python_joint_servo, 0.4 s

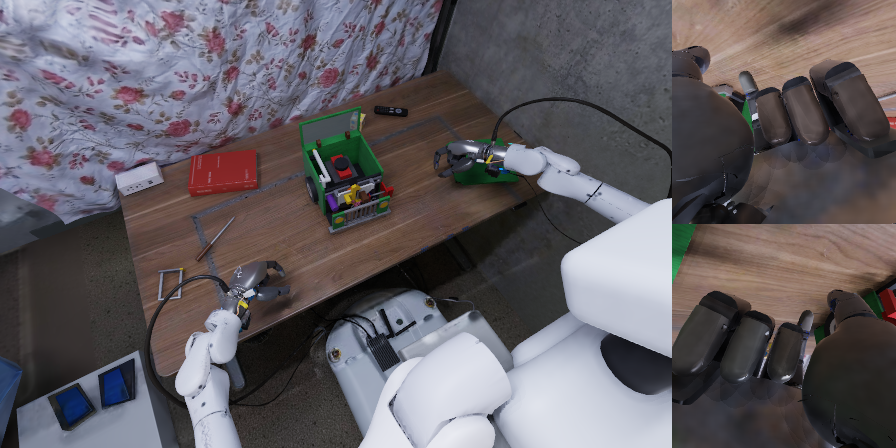R joints -78 -57 7 -115 -13 -7 22, 511 -283 108, 9 38 -92, -97 26 1, 22, tips -61 -145 231, -61 -177 229, -25 -142 141, -5 -144 132, 11 -151 128. L joints 90 65 -13 -92 8 -36 -14, 393 321 85, -12 -49 -86, 99 0 -14, 31, tips -71 144 216, -72 188 220, -35 149 126, -22 154 116, -3 163 109. Camera 30 341 963, 46 -23 -86, -45 -89 0
right.servo_j([-1.369, -0.990, 0.119, -2.006, -0.223, -0.125, 0.377])
right.gripper.move(0.022)
right.move_thumb(-0.061, -0.145, 0.231)
right.move_index(-0.061, -0.177, 0.229)
right.move_middle(-0.025, -0.142, 0.141)
right.move_ring(-0.005, -0.144, 0.132)
right.move_little(0.011, -0.151, 0.128)
left.servo_j([1.566, 1.128, -0.235, -1.613, 0.142, -0.634, -0.250])
left.gripper.move(0.031)
left.move_thumb(-0.071, 0.144, 0.216)
left.move_index(-0.072, 0.188, 0.220)
left.move_middle(-0.035, 0.149, 0.126)
left.move_ring(-0.022, 0.154, 0.116)
left.move_little(-0.003, 0.163, 0.109)

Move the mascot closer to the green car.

right.servo_j([-1.400, -1.038, 0.188, -1.901, -0.191, -0.049, 0.379])
right.gripper.move(0.025)
right.move_thumb(-0.061, -0.146, 0.230)
left.servo_j([1.567, 1.171, -0.278, -1.527, 0.278, -0.759, -0.199])
left.gripper.move(0.030)
